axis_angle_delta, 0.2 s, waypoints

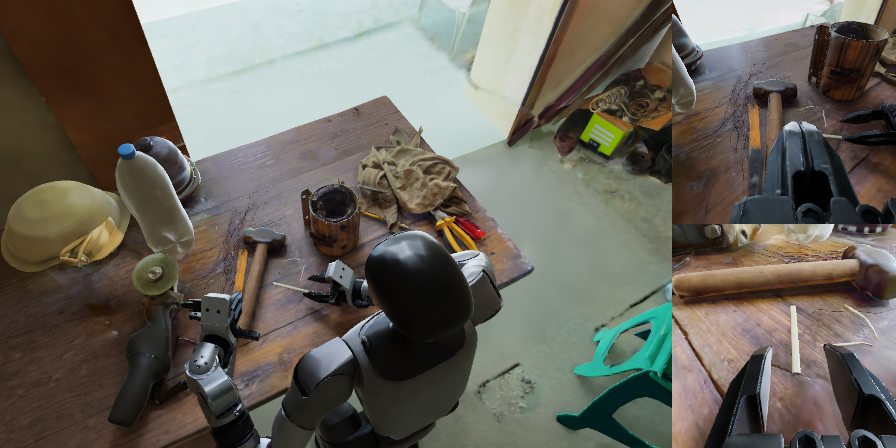R 257 63 29, 61 73 -31, 77 -64 0, 35. L 225 218 166, 77 -56 -30, -59 -81 1, 0. Camera -216 217 973, 52 -24 -82, -42 -91 0

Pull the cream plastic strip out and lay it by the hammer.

right position: -0.4 -0.4 1.7; rotation: 0.94 0.30 -0.13 0.4; gripper: 3.5
left position: 0.0 0.0 0.0; rotation: -0.93 -0.38 -0.02 0.1
